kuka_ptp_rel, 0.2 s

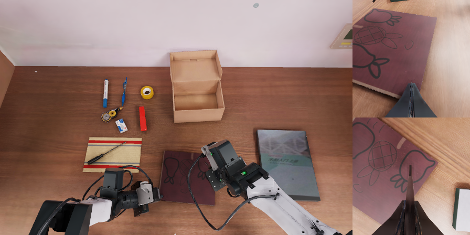R joints 31 80 47 -35 1 1, 259 -90 92, 33 19 -92, 51 -86 1, 11. L joints -5 88 11 12 54 60, 186 95 22, 18 -83 -53, -98 -22 0, 0. Camera 28 17 921, 46 3 -89, 2 -100 -2

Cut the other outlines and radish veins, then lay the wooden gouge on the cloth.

R: PTP_REL {A1 0.06, A2 0.13, A3 0.04, A4 0.11, A5 0.07, A6 0.07}
R: GRIP(0.0)
L: PTP_REL {A1 -0.01, A2 -0.01, A3 -0.06, A4 0.02, A5 -0.02, A6 -0.03}
